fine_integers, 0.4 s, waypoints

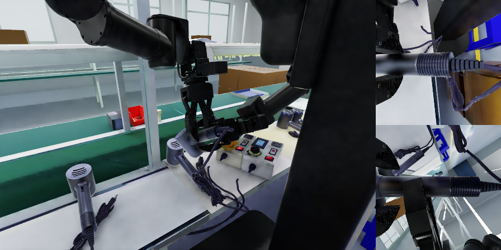R 108 216 181, 4 100 6, 53 -7 85, 58. L 73 223 204, -30 5 -95, 11 99 2, 33. Camera -324 531 459, 77 -50 -40, -55 -84 0
10828,21565,18110,-5774,-18479,-19794,5795,7310,22256,20428,-1486,-28303,-514,3314

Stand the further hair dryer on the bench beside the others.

11506,16430,18148,-6222,-18340,-20215,5776,7420,23716,20525,-1763,-28181,-878,0
